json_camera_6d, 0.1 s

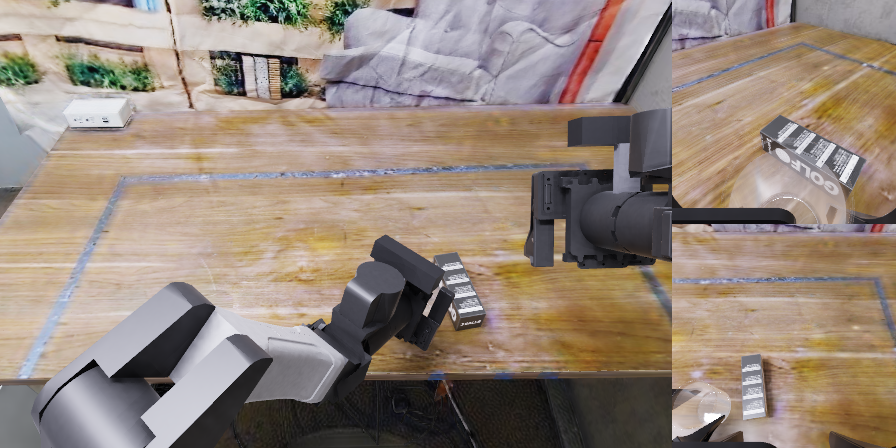R 272 33 533, -1 -8 100, 100 -3 1, 74. L 126 124 696, 62 -29 73, 75 48 -44, 67. Camera 647, -2 -68 -73
{"right": {"position": [0.272, 0.033, 0.533], "rotation": [-0.027, -0.997, -0.078, 1.000, -0.028, 0.008], "gripper": 0.074}, "left": {"position": [0.126, 0.124, 0.696], "rotation": [0.226, -0.827, -0.514, 0.755, 0.482, -0.444], "gripper": 0.067}}

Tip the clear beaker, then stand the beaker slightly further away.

{"right": {"position": [0.272, 0.033, 0.533], "rotation": [-0.027, -0.997, -0.077, 1.000, -0.028, 0.008], "gripper": 0.074}, "left": {"position": [0.125, 0.134, 0.712], "rotation": [0.220, -0.839, -0.498, 0.757, 0.469, -0.455], "gripper": 0.026}}
